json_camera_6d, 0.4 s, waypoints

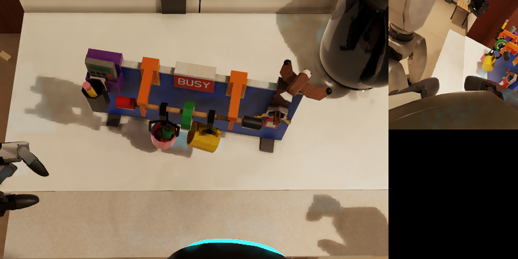R 305 135 695, -95 9 28, -11 -99 -5, 31, tips -30 64 127, -27 102 122, -56 44 54. L -226 79 706, 87 29 40, 34 -94 -5, 31, tips 7 66 131, 4 103 134, 43 41 59. Camera 871, 2 -40 -92
{"right": {"position": [0.305, 0.135, 0.695], "rotation": [-0.275, 0.082, -0.958, -0.111, -0.992, -0.053], "gripper": 0.031, "thumb": [-0.030, 0.064, 0.127], "index": [-0.027, 0.102, 0.122], "middle": [-0.056, 0.044, 0.054]}, "left": {"position": [-0.226, 0.079, 0.706], "rotation": [-0.363, -0.178, 0.915, 0.337, -0.940, -0.050], "gripper": 0.031, "thumb": [0.007, 0.066, 0.131], "index": [0.004, 0.103, 0.134], "middle": [0.043, 0.041, 0.059]}}

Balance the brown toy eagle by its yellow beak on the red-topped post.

{"right": {"position": [0.305, 0.135, 0.695], "rotation": [-0.278, 0.080, -0.957, -0.113, -0.992, -0.050], "gripper": 0.029, "thumb": [-0.030, 0.064, 0.127], "index": [-0.027, 0.101, 0.122], "middle": [-0.056, 0.044, 0.054]}, "left": {"position": [-0.240, 0.083, 0.706], "rotation": [-0.378, -0.131, 0.916, 0.307, -0.952, -0.009], "gripper": 0.030, "thumb": [0.007, 0.066, 0.131], "index": [0.003, 0.102, 0.134], "middle": [0.043, 0.041, 0.059]}}
